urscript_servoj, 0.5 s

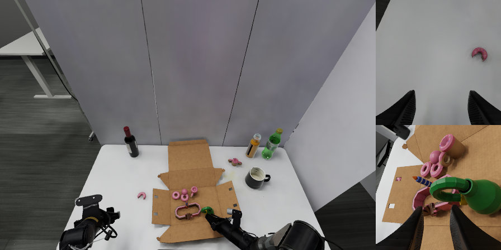R joints 46 103 -12 -2 -61 53, 235 -67 87, 63 67 -40, 20 -64 -74, 25. L joints 14 41 -36 0 52 0, 194 355 216, 58 15 -80, 24 -97 0, 52. Camera -46 32 945, 71 2 -71, 3 -100 1
servoj([0.8005, 1.7896, -0.2011, -0.0298, -1.0635, 0.9220]) # right
rq_move(191) # right
servoj([0.2385, 0.7143, -0.6209, -0.0070, 0.9093, 0.0055]) # left
rq_move(121) # left

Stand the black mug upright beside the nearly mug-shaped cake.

servoj([0.6626, 1.5189, -0.3051, 0.0702, -0.8038, 0.6099]) # right
rq_move(193) # right
rq_move(124) # left
